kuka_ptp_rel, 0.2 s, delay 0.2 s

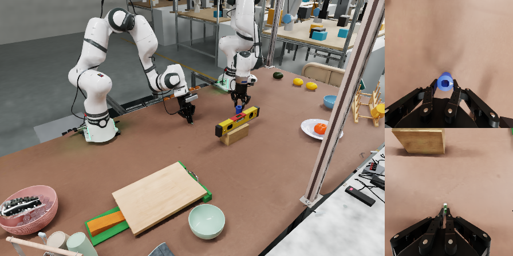R joints 109 25 -36 -139 -29 167 100, 195 -48 29, 38 4 -92, 10 -100 0, 10. L joints -30 2 -9 -161 1 163 -144, 286 290 53, 0 1 -100, 97 23 0, 48. Camera 1270 -850 857, -67 51 -55, 61 79 -1

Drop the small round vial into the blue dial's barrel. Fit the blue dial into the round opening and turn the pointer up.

R: PTP_REL {A1 0.40, A2 -0.93, A3 -0.41, A4 -0.18, A5 -0.19, A6 -0.69, A7 -0.13}
R: GRIP(0.3)
L: PTP_REL {A1 -0.56, A2 -1.09, A3 0.52, A4 0.01, A5 -0.12, A6 -1.05, A7 0.09}
L: GRIP(7.7)
